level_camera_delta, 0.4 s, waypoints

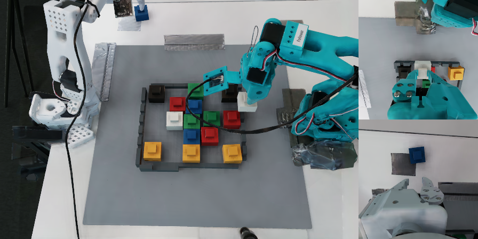R -110 480 513, 7 98 16, 100 -7 4, 20. L 113 473 286, 1 100 2, -1 2 -100, 15. Camera 547, -3 90 44, 100 3 0

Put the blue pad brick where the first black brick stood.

R500500499499500500499 L476503463500501498485
